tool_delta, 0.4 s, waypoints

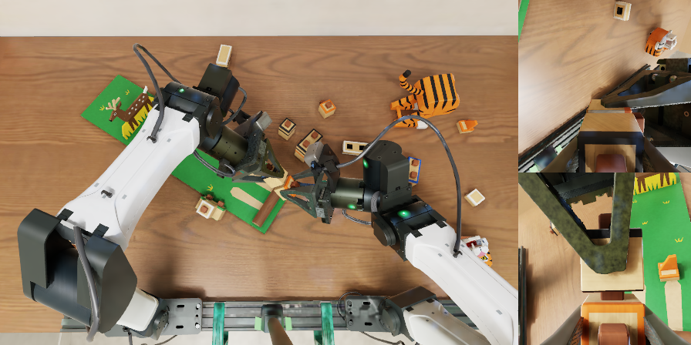R 59 600 176, -90 38 22, 36 36 86, 31. L 28 578 194, 72 65 -24, 67 -74 2, 31. Camera 784, 0 95 33, 100 0 0

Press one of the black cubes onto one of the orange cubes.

R491504501498498503469 L503502500498499500469
